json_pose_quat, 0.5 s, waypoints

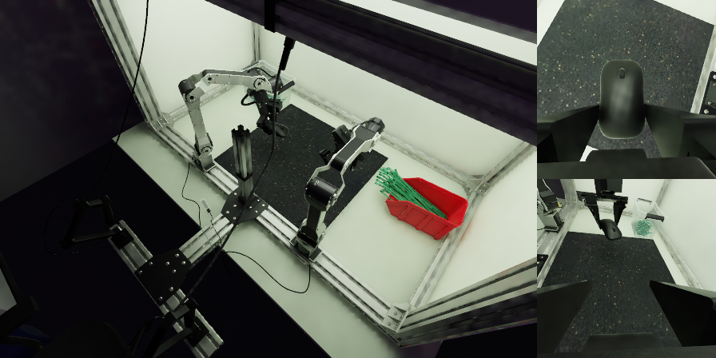R 299 -140 222, 18 72 -67, 98 -12 14, 88. L 282 139 153, 11 -29 -95, -93 -38 1, 63. Camera -370 -446 958, 44 40 -80, 68 -73 1
{"right": {"position": [0.299, -0.140, 0.222], "rotation": [0.216, -0.665, -0.628, -0.342], "gripper": 0.088}, "left": {"position": [0.282, 0.139, 0.153], "rotation": [0.093, 0.821, -0.549, 0.126], "gripper": 0.063}}

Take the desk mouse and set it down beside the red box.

{"right": {"position": [0.344, -0.095, 0.195], "rotation": [0.365, -0.564, -0.673, -0.310]}, "left": {"position": [0.322, 0.023, 0.152], "rotation": [0.104, 0.763, -0.628, 0.118], "gripper": 0.023}}
